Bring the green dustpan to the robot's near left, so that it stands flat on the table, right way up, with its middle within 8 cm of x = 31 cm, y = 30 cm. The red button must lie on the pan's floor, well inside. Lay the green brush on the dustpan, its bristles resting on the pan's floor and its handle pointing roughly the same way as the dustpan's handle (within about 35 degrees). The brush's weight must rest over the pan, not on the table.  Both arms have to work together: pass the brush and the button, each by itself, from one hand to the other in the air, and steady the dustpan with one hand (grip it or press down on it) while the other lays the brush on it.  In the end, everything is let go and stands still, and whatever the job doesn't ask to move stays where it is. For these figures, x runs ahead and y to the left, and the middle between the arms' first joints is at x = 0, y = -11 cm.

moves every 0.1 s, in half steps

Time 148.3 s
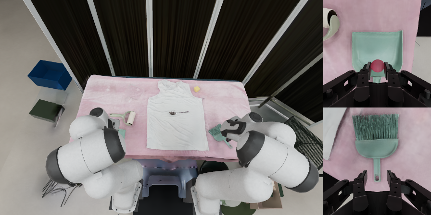C560 R628776344499600500586501551042e589629276 L421777350500600500499500400026e450628280

hold
hold
hold
hold
R498522501 L503522503
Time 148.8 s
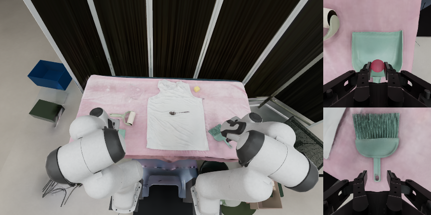C560 R628777344499600500586500552042e589629277 L421777350500600501499501400026e449628280

R498540501 L506540504
R496554502 L508554503
R495556502497500499500 L511556499
R495552504 L511552499
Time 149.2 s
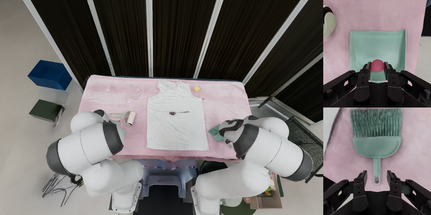C560 R628782343499600501586500552042e589631284 L421782350499600501499501400026e447629287

R495544509 L510544502
R494536511 L509536505
R493530514 L508528507
R494522516 L506522508
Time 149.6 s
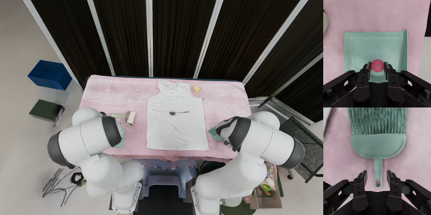C560 R628788342500600500585500552042e588633292 L422787349499600501498501400026e445631293

R497522517 L505520511
R499520516 L505520511
R500522513 L505522511
R500518513 L505518511
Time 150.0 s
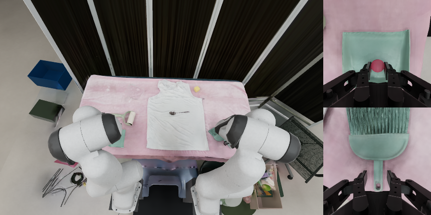C560 R628790342500600500585500552042e587634295 L422789350499600501498501400026e444631296

R498512514 L504514509
R496508515 L504508509
R494504516 L504506509
R494504516 L504504509
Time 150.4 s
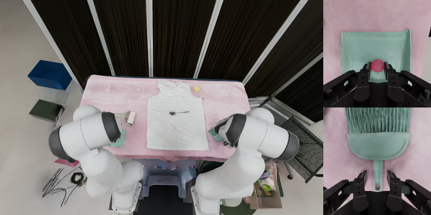C560 R628791342500600500585500552042e587634297 L422790350499600500499500400026e443632297

R494504516 L504504509
R495504513 L504504509
R497504508 L502502505
hold
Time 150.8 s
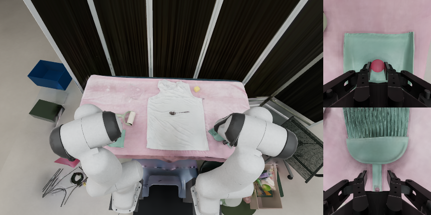C560 R628791344500600500586500552042e587635298 L423791351500600500500500400026e444632298

hold
hold
hold
hold
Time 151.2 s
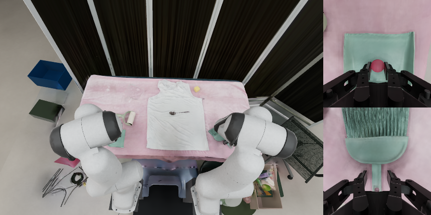C560 R628792344500600500586500552042e587635299 L423791351500600500499500400026e444632299

hold
hold
hold
hold
hold
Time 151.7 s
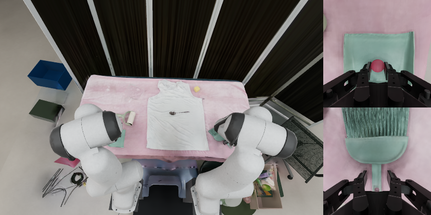C560 R628792344500600500586500552042e587635299 L423791351500600500499500400026e444632299

R497498499501498502460 L497498499500500500514
R498498501501498502460 L497498499500500500514
R498498501501500502461 L497498499500500500514
R498496501501500502470 L497500499500500500507
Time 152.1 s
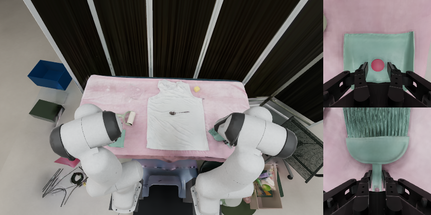C560 R628792344500600500585500552020e587635299 L423791351500600500499500400040e444632299

R498496501500500500479
R498496501500500500481
R500496500500500500481
R500496500500500500481
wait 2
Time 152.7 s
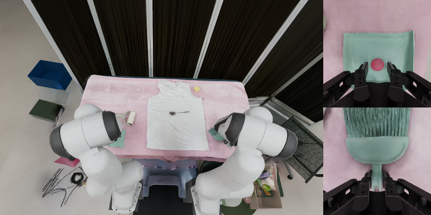C560 R627791344499600500585501552019e587635298 L423791351500600500499500400040e443632299

hold
hold
R501484497 L500488500
R499466498 L500476500
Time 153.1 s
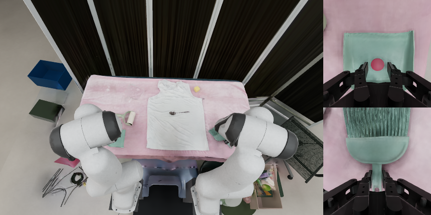C560 R628790344500600499585501553019e587634296 L422791351500600500499500400040e444632298

R485436507500510500490 L500458500
R469412514501518502490 L501444497
R436408529500532504490 L504430498499500494500
R412412538501544506490 L507422497499500489500
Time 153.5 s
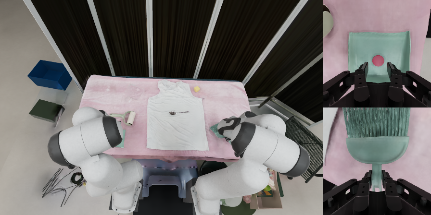C560 R626780346500600496589502545019e588631284 L422785351502600500499500400040e446630291

R399428544501548506490 L513422499500500485500
R400444546498548505490 L520426504500500480500
R417462540497540503490 L522438505501502482500
R422470540495538502490 L527444507501502482500
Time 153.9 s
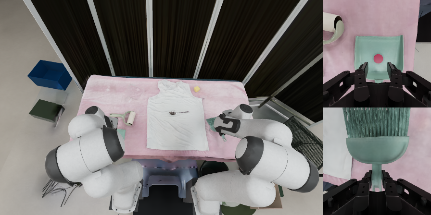C560 R612771352496600496597505525019e588629274 L423775352510599500500500400040e449628280

R421474543495540502490 L530448508500502480500
R427478542495538502490 L530454508500500480500
R419480544495538504490 L532454512500500480500
R413480546495542504490 L534454513500500480500
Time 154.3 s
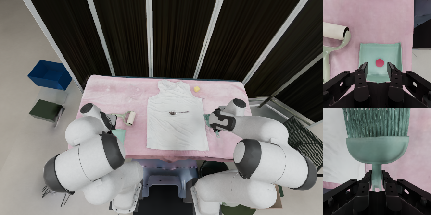C560 R602768357495600494600506506019e586629273 L426768353519598500500500400040e450628274

R420482541495538504490 L534458513501500482500
R413482542495540504490 L537458514500500480500
R409484541494542505490 L540456515500500480500
R416488538495538504490 L534460513498500481500
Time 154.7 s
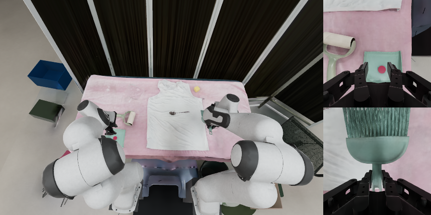C560 R591764362492599493599508487019e585628274 L431762355528596500500500400040e450628271

R412488538493538503490 L538460516498500481500
R410490539493540503490 L541460517500500480500
R415494536493538503490 L538466516498500481500
R411496536493540503490 L540466515498500481500
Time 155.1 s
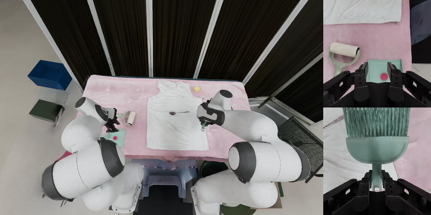C560 R579761366489599493595508469019e583628275 L435757358537593501500501400040e450628270

R407500536493542503490 L542464516497500479500
R414502533493538503490 L540468515498500481500
R407502532491538504490 L541468517498500481500
R402502531492540506490 L543468518498500481500
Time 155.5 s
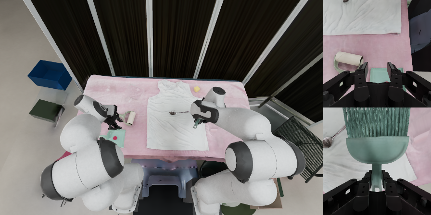C560 R568759369486599493587509452019e580629277 L441752361546589501500501400040e450628269

R410502530494538505490 L540472515499500483500
R405502528493538503490 L541472517498502481500
R400502526491542504490 L543472518497502479500
R407504523491538504490 L540476515496500482500
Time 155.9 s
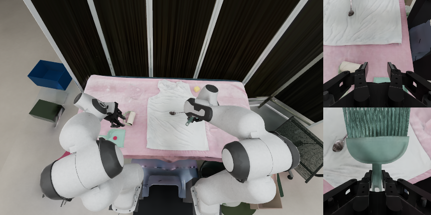C560 R555757372483598493577509436019e578629279 L446748363554584502500502400040e449628270

R402504521491540504490 L541478518496500482500
R399504520491542504490 L544480519495500480500
R407506518494538505490 L541486517494502483500
R400506517494538505490 L541488518494502487500
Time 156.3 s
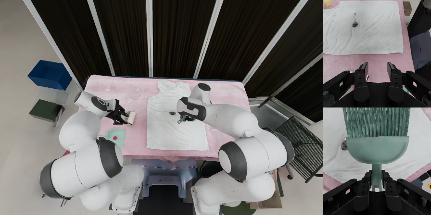C560 R543756373480598493564508423019e576629280 L452744366561579502501502400040e449628270

R397508516494542505490 L545488521494502492500
R405508517494538505490 L544488519494502496500
R399510515495540504490 L549488520493500499500
R396512517495542504490 L553490520491498500500
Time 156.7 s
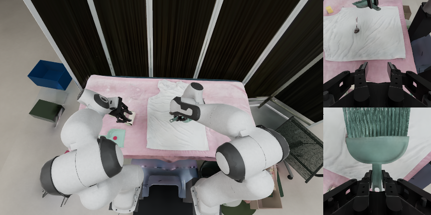C560 R531754373477597493548505413019e573629282 L458741369563577502499503400040e449628271

R404512515497540503490 L550492519491498500500
R398514513497540503490 L555494519492496501500
R394514513496542506490 L556498521492496501500
R403514514498540505490 L550502519491496504500
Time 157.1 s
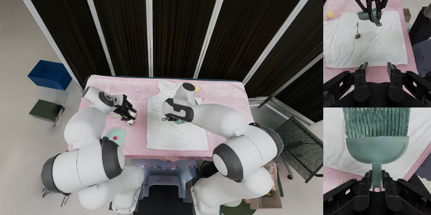C560 R518753373475597495531503405019e570630283 L465739371564577501498503400040e449628272

R398514512498540505490 L550512519491496504500
R399514511497542503490 L550522517491494504500
R401516510496540506490 L547526516493494503500
R408516511498532505490 L534524511491494504500
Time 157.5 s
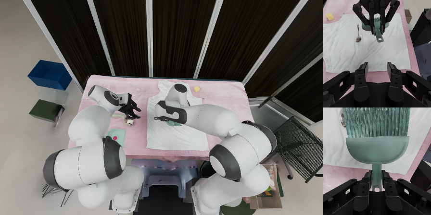C560 R506753372474596497514501401019e567630284 L472740373564576501498503400040e450628273

R422518512498526505490 L520520506491494504500
R433518513500520504490 L511514504493494503500
R442518513500518504490 L507510506493494503500
R449518512500514504490 L506510504493494503500
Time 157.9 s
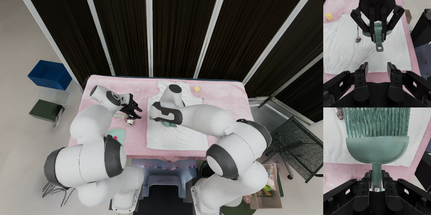C560 R499753372473596498506500400019e565631286 L473741374564577500498502400040e450628274

R452518511500512504490 L508510503493494503500
R452518511502512504490 L508510503495496504500
R453518508502512504490 L508506503
R453518508502512504490 L503504503
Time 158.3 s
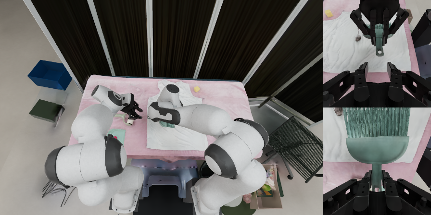C560 R496752373473596499503500400019e564632287 L474742374563578500500500400040e450628275

R458518508502510504490
R465518509502508504490
R471518509502506504490
R474518510502506504490
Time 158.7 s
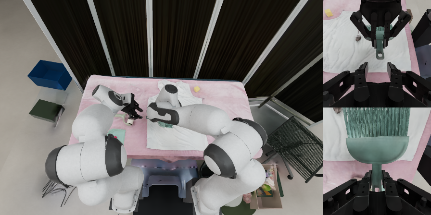C560 R494752373472596499502499400019e563632287 L474742374563578500500500400040e450628275

R476518509502506504490
R475518507502506504490
R478518505
R484514503
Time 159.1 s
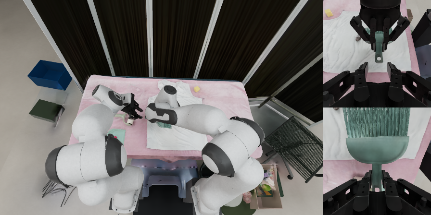C560 R492754373471596500500500400019e562633288 L474742374563578500500500400040e450628275

R493506503
hold
R501496502
R502494499
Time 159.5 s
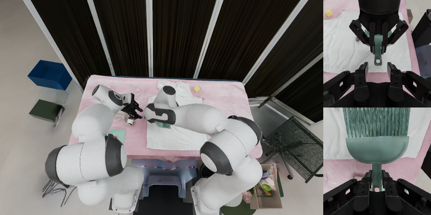C560 R491755374471596500499500400019e561633290 L474742374563578500500500400040e450628276

R504496498
R504498498
R504498498
R504498498
R504498498
R504498498
R504498498
R504498498 L513516499
R504498498 L523530498497500499500
R504498498 L530542499
R504498498 L532540498
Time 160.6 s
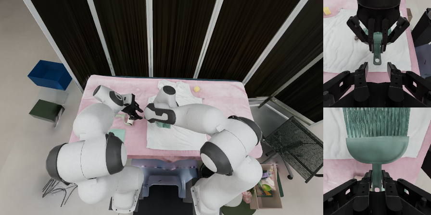C560 R491755374471596501499500400019e561633289 L475745374562578499500498400040e450628277

R505498496 L535538499
R505500496 L533532500
R505500496 L530528499
R505502496 L529524500
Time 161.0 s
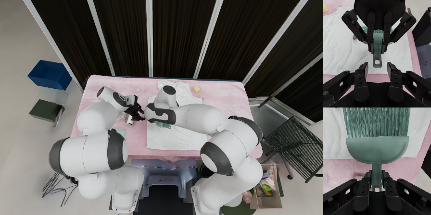C560 R491755374471596501499500400019e561633289 L477749374562578498500497400040e451628281

R503502497 L523520498
L523518498
L523518498
L526520499
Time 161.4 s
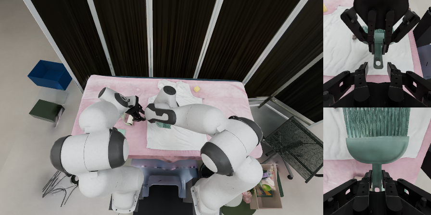C560 R491755374471596500499500400019e561633289 L479751374562578498500497400040e451628282

L525518497
L521516497
L516512497
L514508498
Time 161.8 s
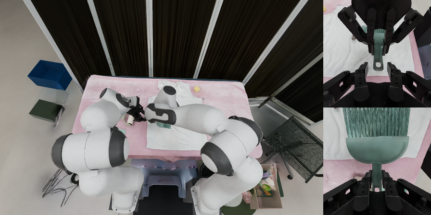C560 R491755374471596500499500400019e561633289 L480752374562578498500497400040e452628283

L514506498
L514506498504500498460
L512506497502500499460
L507504497502500499463
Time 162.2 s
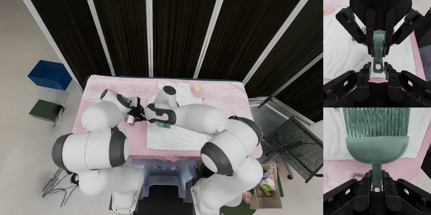C560 R491755374471596500499500400019e561633289 L481753374563578499500498400024e452628283

L504502498502500499473
L501500502500500500480
L501500502500500500480
L501500502500500500480
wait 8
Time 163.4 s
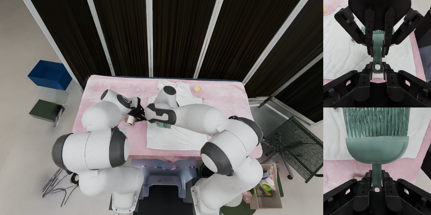C560 R491755374471596500499500400019e561633289 L482753374563578499500498400020e452628283

R498498501500498500519
R498498501500498500519
R498498501500500500519
R497500499499500498512
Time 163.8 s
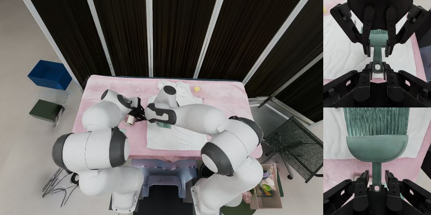C560 R491754374471596501499501400036e561633289 L482753374563578499500498400020e452628284

hold
R501506497 L498496501
R503506501 L498496501
R503506501 L498496501
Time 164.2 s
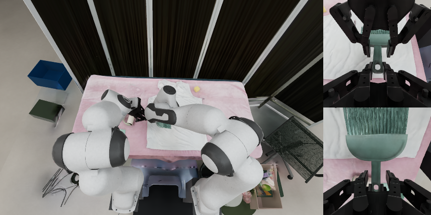C560 R491754373471596500500500400038e561633289 L482753374563578499500498400020e452628284

R501504502 L498496501
R501504502 L497496499
R501504502
R501504502
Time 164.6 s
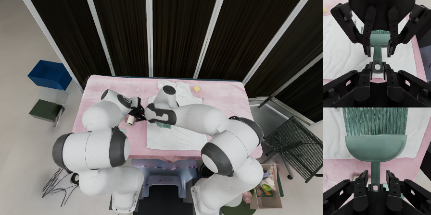C560 R491754373471596500500500400038e561633289 L482753374563578499500499400020e452628284

R508494503
R512484503
R522464501 L470498496
R530446499 L440498494
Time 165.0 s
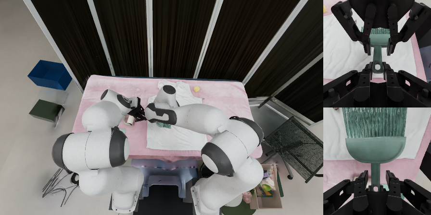C560 R492753374472596500499500400038e562632288 L481753374563578499501498400020e452628284

R515450484501500497500 L414500491
R494462472500500496500 L401502486
R475478461502500495500 L400504482
R461498454501500493462 L402506479501502502490
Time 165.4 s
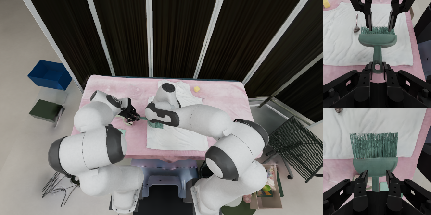C560 R491749371475597500499500400036e564631285 L466753373563578500502499400020e449628283

R455512455499500494462 L406506477
R452520458499500494465 L408508476
R453528464502500495474 L407508474499504503490
R452532471502500495483 L407510474499504503490
